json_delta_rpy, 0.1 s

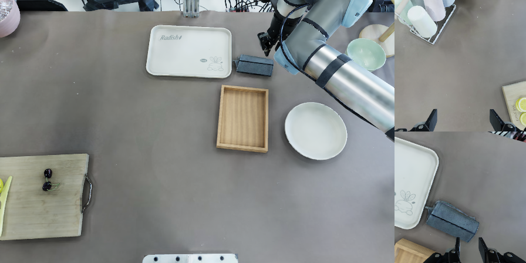R 736 -276 99, 0 0 -100, 27 -96 0, 35. L 439 833 265, 10 0 -100, -21 -98 -2, 88. Camera 194 -14 792, 35 -1 -94, -1 -100 1

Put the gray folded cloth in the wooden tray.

{"right": {"position": {"x": -2.3, "y": -2.1, "z": 0.0}, "rotation": {"roll": 0.0, "pitch": 0.0, "yaw": -3.3}, "grip": 0.39}}
